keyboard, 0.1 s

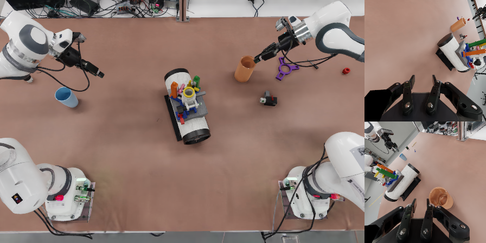R 344 837 622, -71 70 -13, 36 51 78, 31. L -376 824 534, 54 84 -4, 73 -50 -47, 52. Camera 1038, 0 94 35, 100 0 0

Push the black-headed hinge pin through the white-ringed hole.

R> d11 f3 w6 i1 e1 x1 L> a12 f2 w5 q1 j1
